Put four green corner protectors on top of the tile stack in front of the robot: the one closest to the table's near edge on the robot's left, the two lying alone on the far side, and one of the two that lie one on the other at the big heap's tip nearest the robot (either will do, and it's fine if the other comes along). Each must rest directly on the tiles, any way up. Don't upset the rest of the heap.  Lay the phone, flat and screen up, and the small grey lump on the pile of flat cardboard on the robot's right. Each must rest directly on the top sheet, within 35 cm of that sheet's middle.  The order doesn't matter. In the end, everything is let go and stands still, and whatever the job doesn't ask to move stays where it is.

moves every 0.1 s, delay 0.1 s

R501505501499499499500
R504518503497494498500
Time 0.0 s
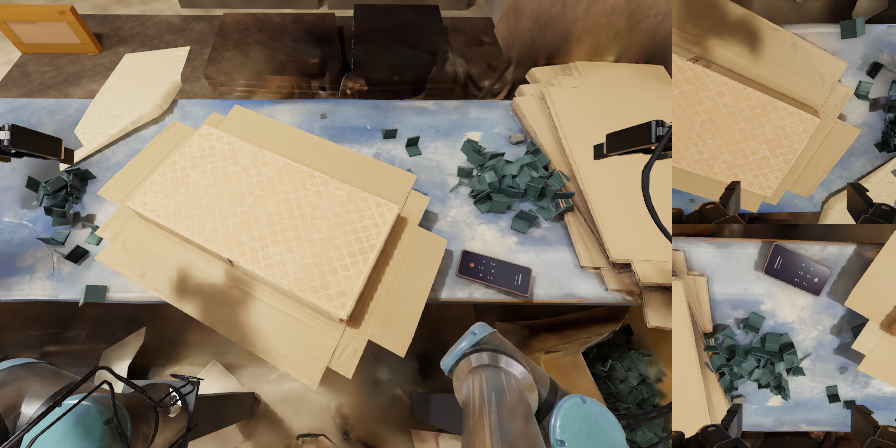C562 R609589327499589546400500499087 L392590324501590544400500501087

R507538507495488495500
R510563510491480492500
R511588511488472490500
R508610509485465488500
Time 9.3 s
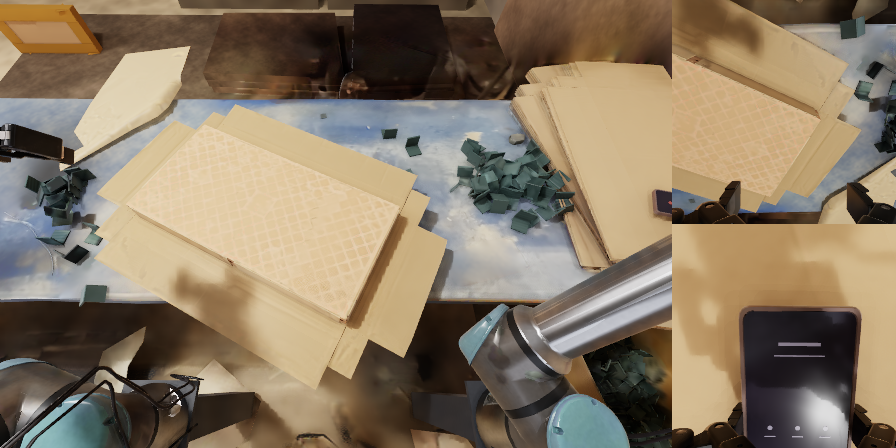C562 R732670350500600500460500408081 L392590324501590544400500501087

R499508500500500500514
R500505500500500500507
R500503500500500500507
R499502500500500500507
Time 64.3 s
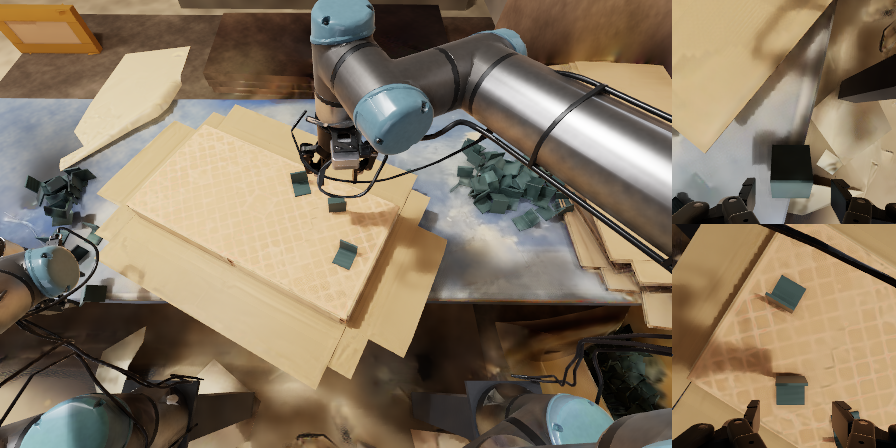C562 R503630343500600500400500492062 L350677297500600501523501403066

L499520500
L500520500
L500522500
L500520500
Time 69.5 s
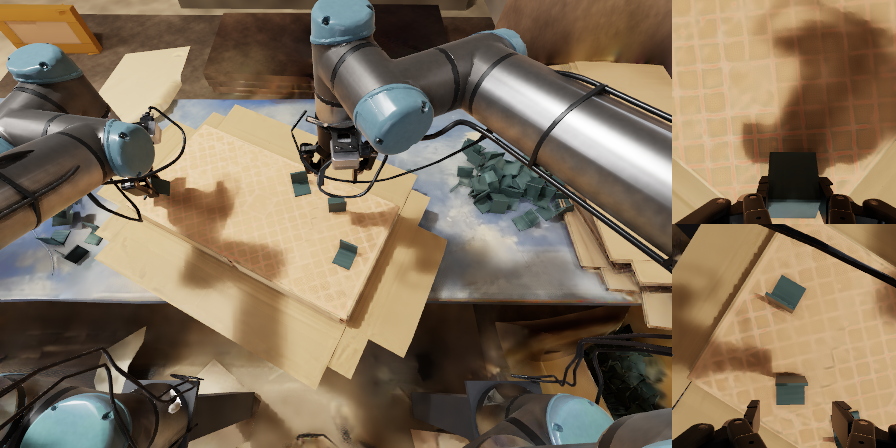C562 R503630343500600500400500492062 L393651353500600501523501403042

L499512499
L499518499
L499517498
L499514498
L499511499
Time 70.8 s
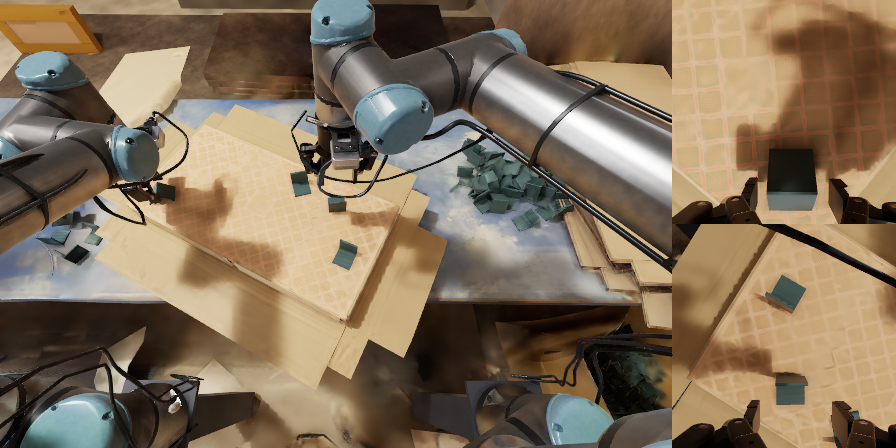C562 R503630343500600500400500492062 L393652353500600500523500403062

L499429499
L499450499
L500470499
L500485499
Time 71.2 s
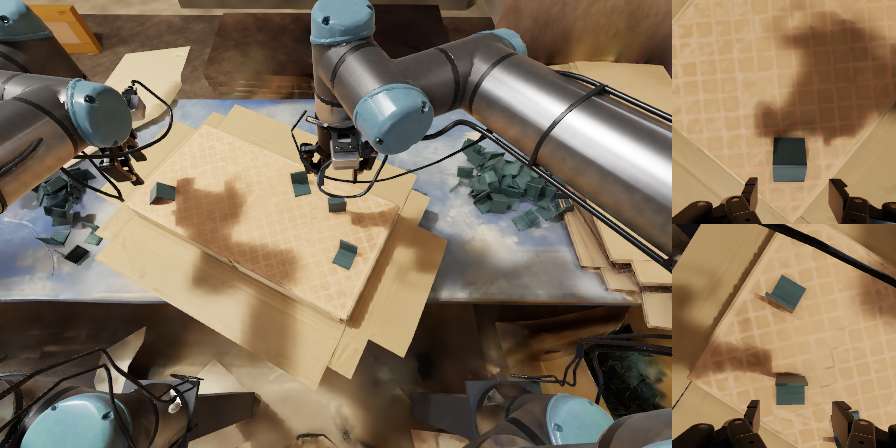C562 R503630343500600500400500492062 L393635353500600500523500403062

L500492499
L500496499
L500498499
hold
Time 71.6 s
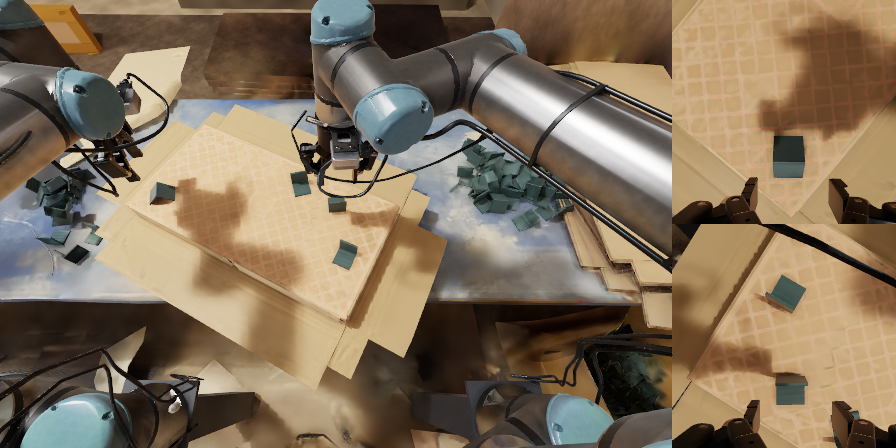C562 R503630343500600500400500492062 L393632353500600500523500403062

hold
hold
hold
hold
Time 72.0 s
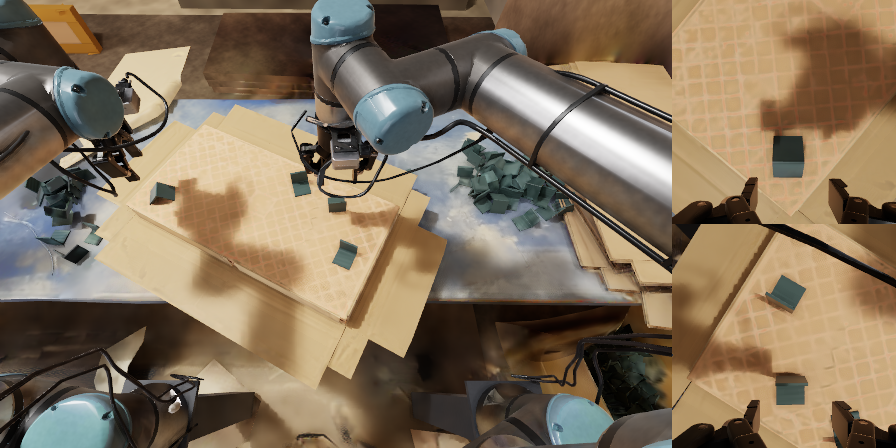C562 R503630343500600500400500492062 L393632353500600500523500403062

hold
hold
hold
hold
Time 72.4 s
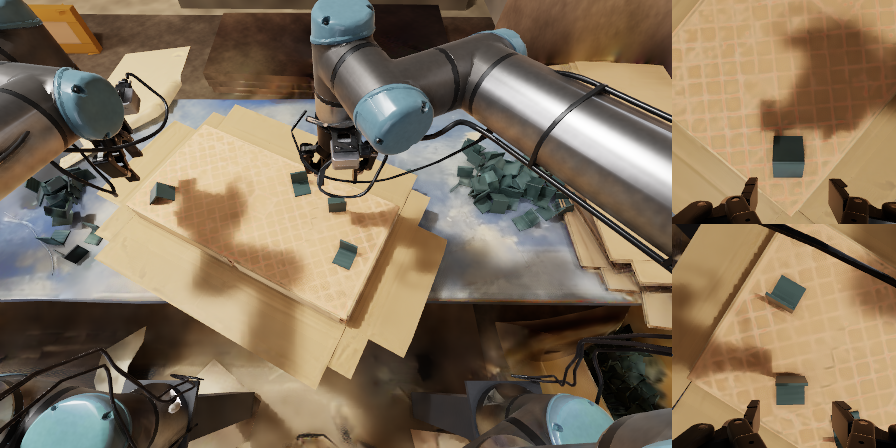C562 R503630343500600500400500492062 L393632353500600500523500403062

hold
hold
hold
hold
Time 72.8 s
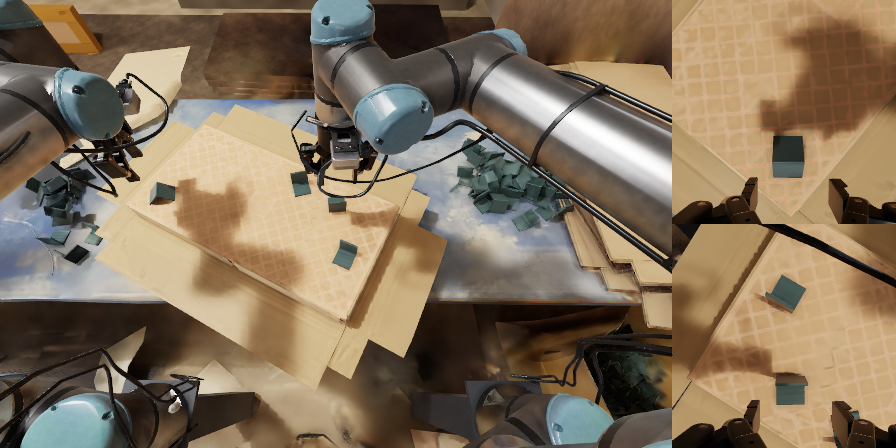C562 R503630343500600500400500492062 L393632353500600500523500403062

done
